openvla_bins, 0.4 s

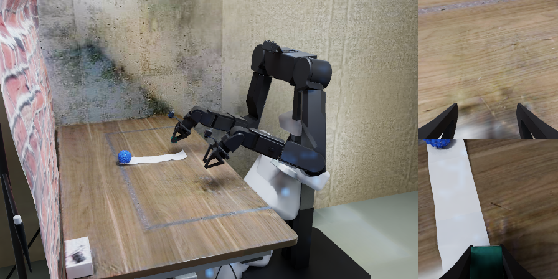R -171 0 2078, -66 72 20, -7 -33 94, 25. L -11 93 1753, -74 66 15, -12 -34 93, 59. Camera 791, 0 -94 -34

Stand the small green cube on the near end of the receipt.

131 137 115 127 107 122 52 128 128 128 128 128 128 155
